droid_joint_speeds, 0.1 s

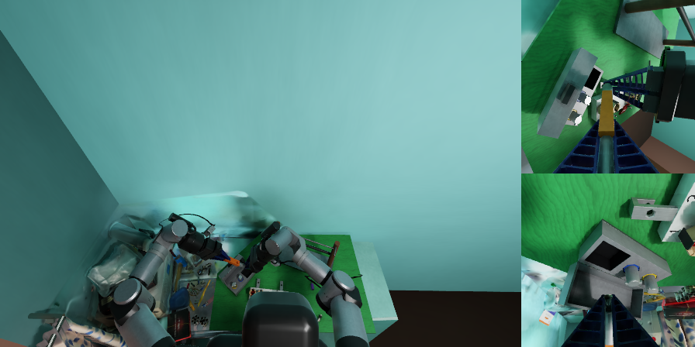R joints -73 -22 45 -67 -78 74 49, 436 99 157, 0 47 -88, -100 0 0, 9. L joints -65 66 -50 -67 126 79 80, 436 175 230, 0 -70 -71, 0 -71 70, 14. Camera -65 0 1267, 71 3 -71, 2 -100 -2

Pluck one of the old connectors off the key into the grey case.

[0.07, -0.05, 0.01, -0.02, 0.00, -0.03, -0.07, 1.00, 0.00, 0.00, 0.00, 0.00, 0.00, 0.00, 0.00, 1.00]
